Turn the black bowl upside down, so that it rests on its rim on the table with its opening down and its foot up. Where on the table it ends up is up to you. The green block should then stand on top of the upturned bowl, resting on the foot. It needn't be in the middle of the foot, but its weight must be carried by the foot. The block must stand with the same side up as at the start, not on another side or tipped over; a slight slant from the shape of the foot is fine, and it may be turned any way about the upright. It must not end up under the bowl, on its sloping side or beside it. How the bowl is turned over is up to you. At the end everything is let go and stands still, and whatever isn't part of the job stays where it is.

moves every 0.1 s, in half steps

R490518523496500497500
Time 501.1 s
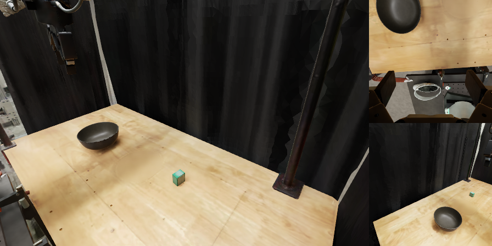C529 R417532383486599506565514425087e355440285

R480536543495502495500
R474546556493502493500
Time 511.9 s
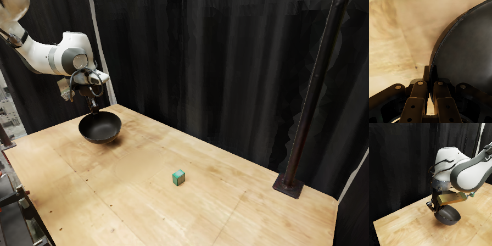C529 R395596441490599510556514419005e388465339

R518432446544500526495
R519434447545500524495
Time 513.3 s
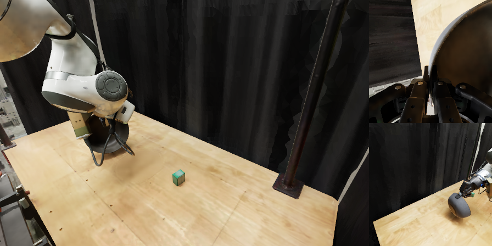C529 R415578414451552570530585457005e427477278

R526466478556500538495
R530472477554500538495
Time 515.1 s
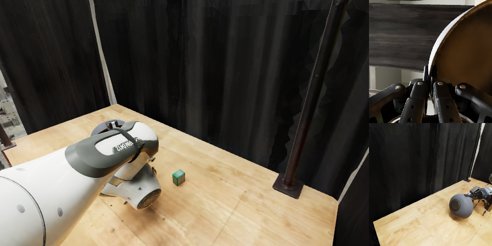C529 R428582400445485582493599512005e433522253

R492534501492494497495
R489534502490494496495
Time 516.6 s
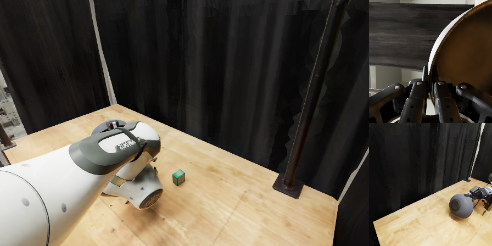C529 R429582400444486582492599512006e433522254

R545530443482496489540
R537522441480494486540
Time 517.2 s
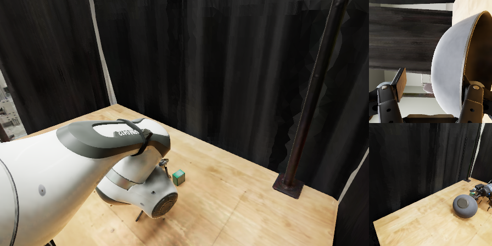C529 R440587390445502584504600500069e432510253

R491532468466492486523
R489534472464494486514
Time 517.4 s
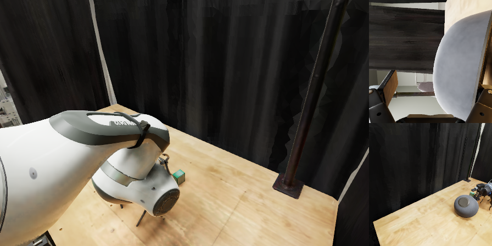C529 R441589388445509583508600494086e431507253

R488538476462494483500
R486548477462494483500
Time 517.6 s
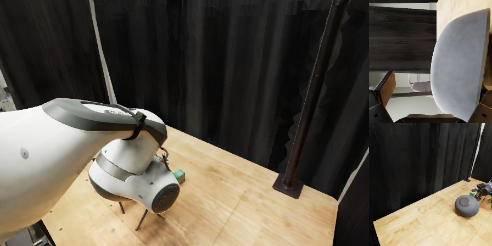C529 R442591387446516583512599488088e431503254

R486556477464494484500
R488564478464494486500
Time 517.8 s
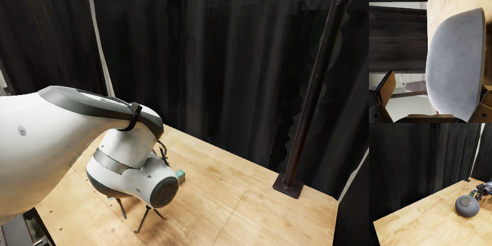C529 R442594386447524581516597482088e431500256

R490570478464494486500e502452547
R489568480468496488500
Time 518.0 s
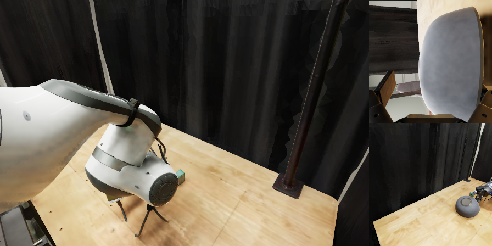C529 R443599385448530580520595476088e431498258

R489564482470496489500
R489556484471496489500
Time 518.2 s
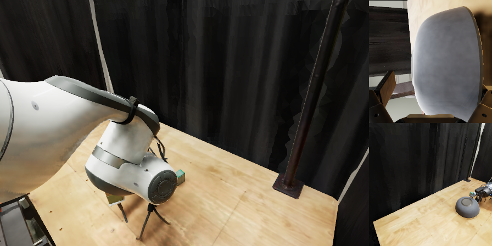C529 R443603385449536578523593472088e432496261

R487552483475496492500
R489544482477496494500
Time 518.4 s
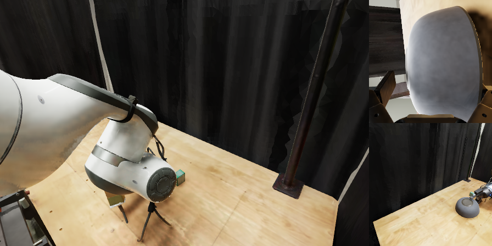C529 R443606384450540576525591468088e432496263

R489538482480496497500
R494530477480496497500
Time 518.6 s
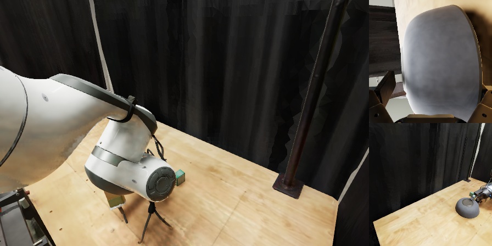C529 R443608384450542576526591467088e432495264

R501524470480498497500
R509518463479498494500
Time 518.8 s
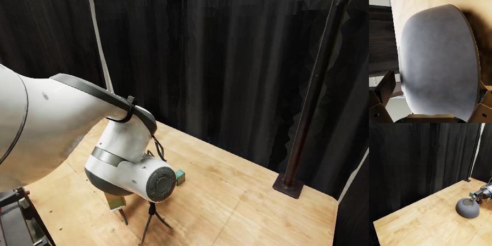C529 R444609382450544575527590465088e432495264

R513516458477498492500
R514512454475498492500
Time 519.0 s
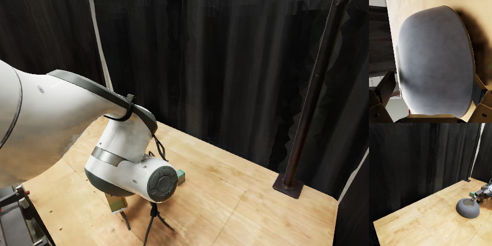C529 R446610379452548573529588462088e432493264

R512512453475498492500
R508512457477498494500
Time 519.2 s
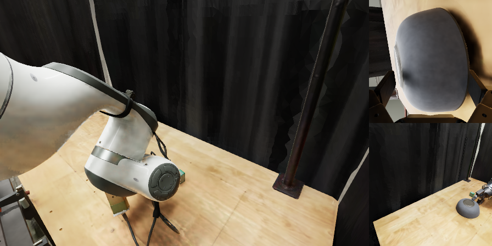C529 R449610377453551572531586459088e431491265

R503508462479498494500
R497506469480498497500
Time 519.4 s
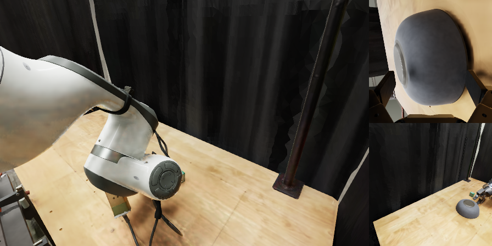C529 R450610375454554571533584457088e430489265

R495504473482498497500
R493504472482498497500
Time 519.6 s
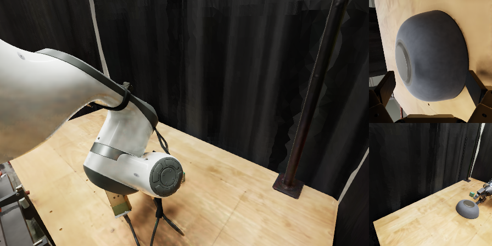C529 R451609374455555570534583456088e429487265

R491506472482498499500
R491506472482498499500
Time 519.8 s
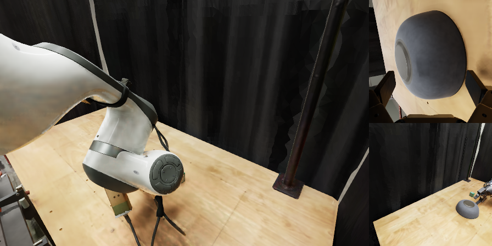C529 R452609373455557569535582455088e429486266

R488508476484498499500
R485510479486498500500
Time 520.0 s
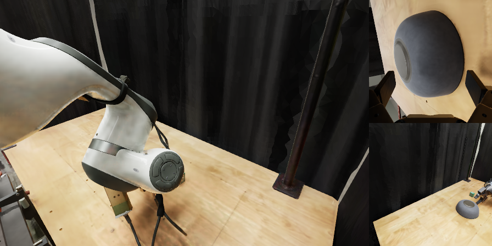C529 R452608372456558568536581454088e428484266

R483512483487498502500
R482514485487498502500
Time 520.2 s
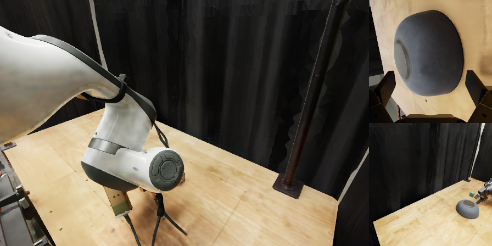C529 R452608371456559568536581454088e428484266

R484514487487498502500
R484512489489498502500
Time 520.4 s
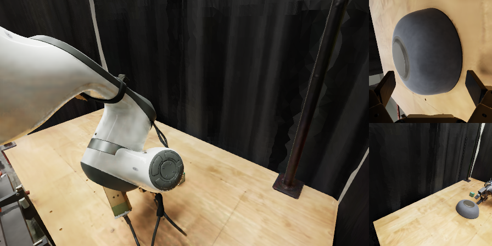C529 R452609371455559567536580453088e428484266

R485510491491500503500
R491506494494500501500
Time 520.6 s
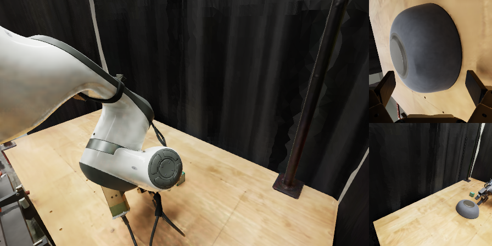C529 R450610370454560565535580451088e428483267

R496504497
hold
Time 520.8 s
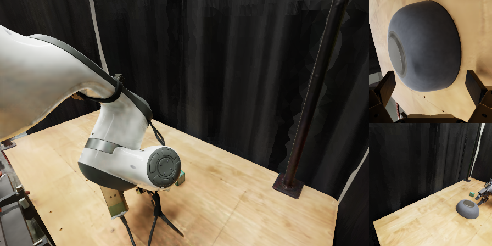C529 R450610370454561564535579450088e428483267

hold
hold
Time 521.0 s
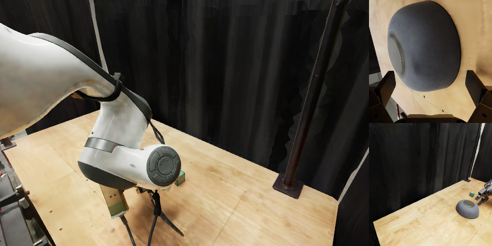C529 R450610370454562564535579450088e427482267

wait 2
R502470500493498493500
R504440501484496485500
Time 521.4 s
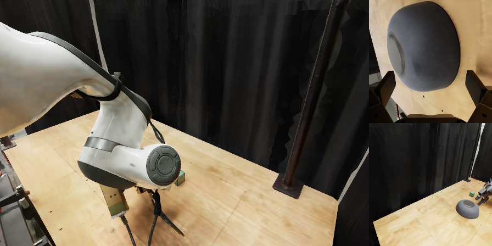C529 R451609370455563564536578449088e427481268

R513414498474494477500
R519398495464490471500
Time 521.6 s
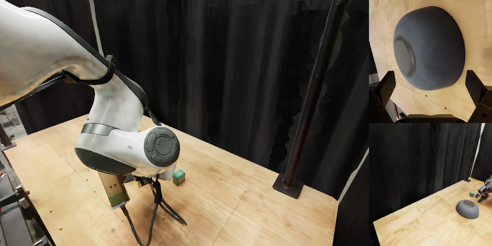C529 R452604371458568560541573446088e423475271

R532408489459490466500
R543424485455488466500
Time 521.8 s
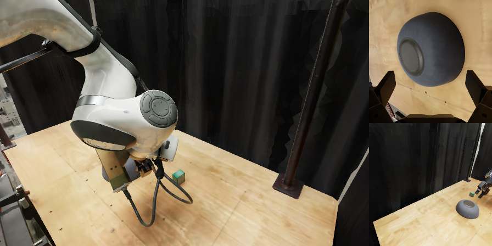C529 R456597371463577552548564440088e418467276

R558448482457490466500
R571468480459490468500
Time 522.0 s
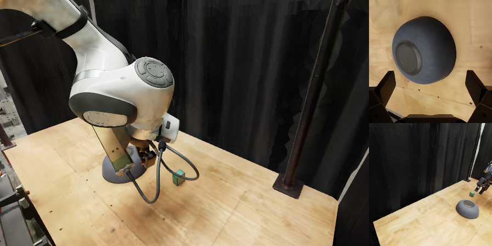C529 R459593370469586541556552435088e412460283

R587488481460492471500
R598502483464492471500
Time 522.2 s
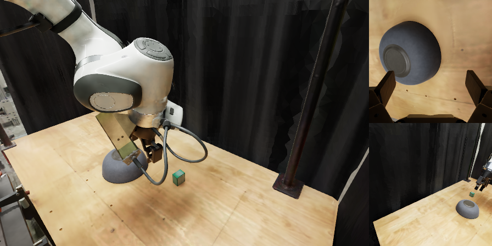C529 R466591368477592531562539431088e410458288

R577510489475494481500
R576516493476494484500
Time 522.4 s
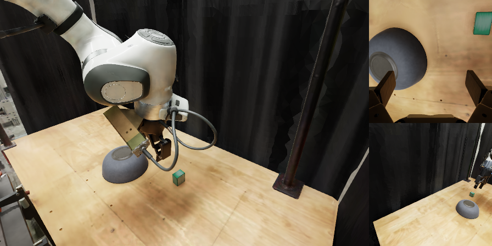C529 R472591368483596524565529430088e410458292

R583522492474494483500
R570522494478496488500
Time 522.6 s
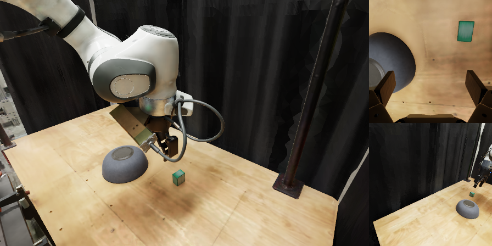C529 R478591367489598517568520429088e410459295

R567536500480496488500
R563548499479496490500
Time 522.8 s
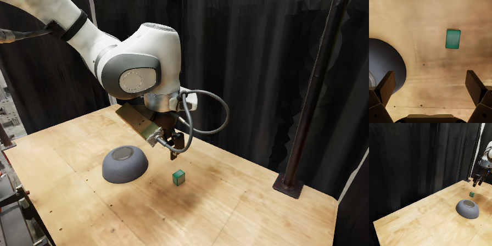C529 R483591366494599511570512429088e411459298

R560556496481496493500
R551554499485496495500
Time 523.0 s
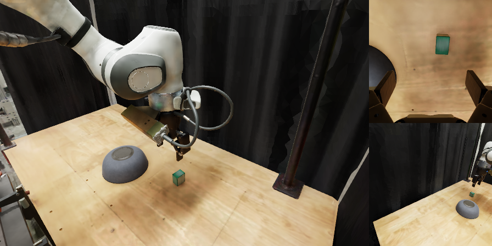C529 R487593366499600507571506430088e412461300

R537558498488498500500
R527558499491500503500
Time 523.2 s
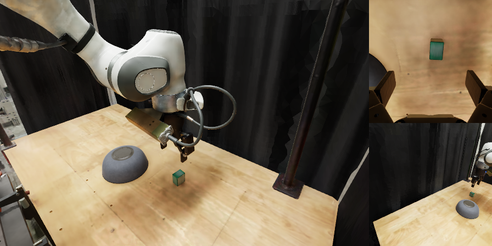C529 R490595366501600504572502430088e414463302

R519558497493500505500
R515554496495500505500
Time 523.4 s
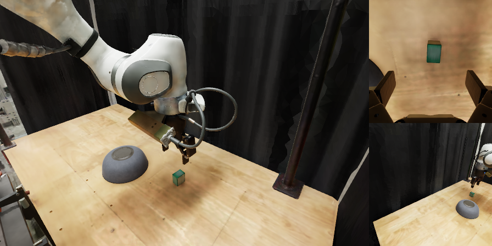C529 R491597366501600502572501430088e415464302

R513552498495500505500
R511550498
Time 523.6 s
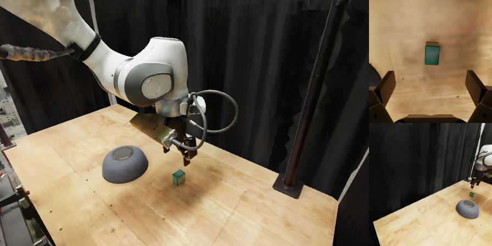C529 R491599366501600501572500431088e416465303

R511550498
R510550500497500504500
